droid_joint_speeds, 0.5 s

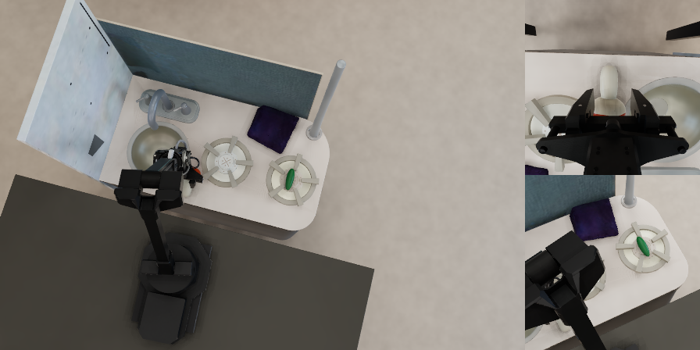R joints 9 22 46 3 29 8, 207 39 65, -15 2 -99, 3 100 1, 42. Camera 39 -179 1296, 17 3 -98, 19 -98 1

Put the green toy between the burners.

[-0.15, -0.10, -0.01, -0.02, 0.12, -0.14, 0.36]
